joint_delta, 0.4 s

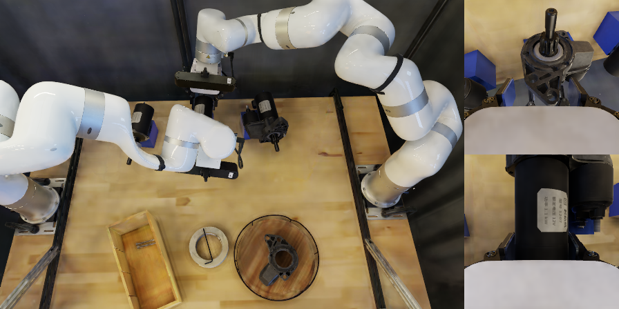R joints 138 -44 -173 102 20 65 -131, 297 16 97, -36 16 -92, 9 99 14, 63. L joints -3 27 8 81 36 66 85, 173 2 153, 59 15 -80, 8 97 25, 73. Camera -324 -67 998, 43 -1 -90, -4 -100 -1

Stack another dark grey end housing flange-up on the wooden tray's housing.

R500500500500500500500459 L499505501500504503497437
